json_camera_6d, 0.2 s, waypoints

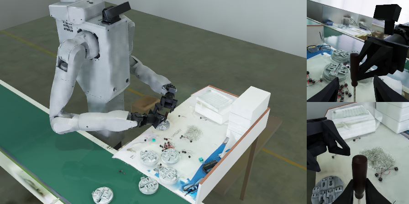R 66 96 1951, 78 -3 63, 52 60 -61, 15. L 82 48 1984, -16 56 -81, -96 -28 -1, 47. Camera 1348, 0 -83 -56
{"right": {"position": [0.066, 0.096, 1.951], "rotation": [0.361, -0.799, -0.481, 0.517, 0.600, -0.610], "gripper": 0.015}, "left": {"position": [0.082, 0.048, 1.984], "rotation": [0.234, -0.778, -0.582, -0.960, -0.281, -0.010], "gripper": 0.047}}

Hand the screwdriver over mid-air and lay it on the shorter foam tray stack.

{"right": {"position": [0.066, 0.096, 1.951], "rotation": [0.361, -0.799, -0.481, 0.517, 0.600, -0.610], "gripper": 0.000}, "left": {"position": [0.081, 0.063, 1.955], "rotation": [0.235, -0.783, -0.576, -0.960, -0.279, -0.013], "gripper": 0.048}}
